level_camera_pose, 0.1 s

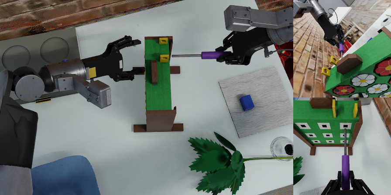R 179 802 354, -62 79 -2, -2 0 100, 17. L -26 807 348, 85 36 38, 2 71 -71, 64. Camera 980, 0 96 29, 100 0 0
R545701338438579498498500600017 L493702337585536538502571429064

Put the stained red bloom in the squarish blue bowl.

R544700338438579498498500600000 L495702337585535538502571429063
